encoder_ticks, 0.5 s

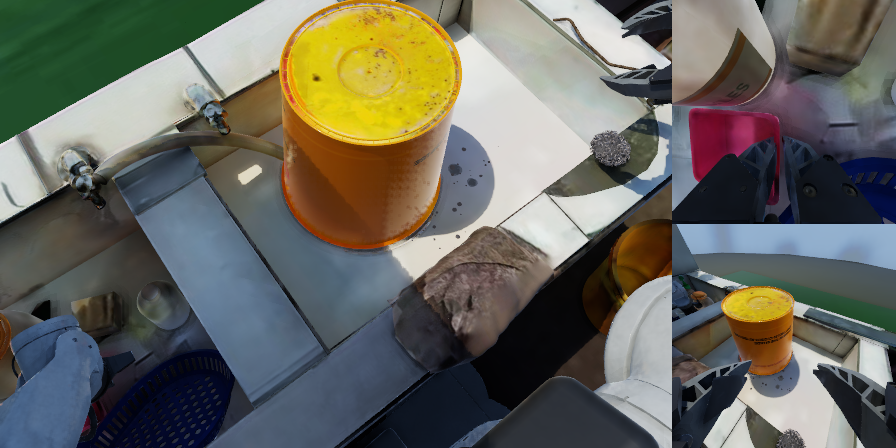R joints -147 -44 170 -100 34 27 77, 262 -514 214, 72 38 -58, 48 -87 2, 79. L joints 45 -48 -13 -72 -103 47 48, 429 292 -184, 13 19 -97, -7 -98 -20, 3. Camera 118 30 725, 32 -23 -92, -60 -80 0
380,1542,3986,907,2435,2352,2929,79,2556,1503,1904,1233,871,2579,2598,3

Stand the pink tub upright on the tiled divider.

380,1542,3986,907,2435,2352,2929,79,2467,1615,1920,980,692,2634,2776,0
